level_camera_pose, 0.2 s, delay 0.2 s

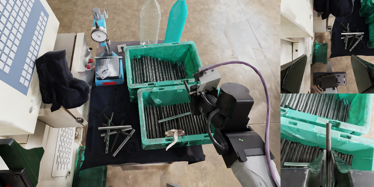R 180 516 243, -22 49 84, 95 -9 31, 10. L -246 337 35, -4 59 81, 100 0 4, 87. Camera 706, 0 90 44, 100 0 0
R545629311478549584595491531010 L439584259496559581600500504087

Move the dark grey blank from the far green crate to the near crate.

R557639304499549587599488508000
